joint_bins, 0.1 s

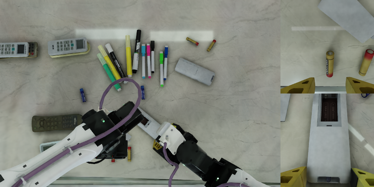R joints 56 84 13 30 4 4, 186 -59 14, 48 57 -66, 77 -64 1, 44. L joints -50 97 60 -60 8 -50, 144 92 47, -20 0 -98, 0 -100 0, 31. Camera 151 -1 847, 20 1 -98, 0 -100 -1

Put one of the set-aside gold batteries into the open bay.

128 128 128 128 128 128 93 128 131 125 134 129 129 71
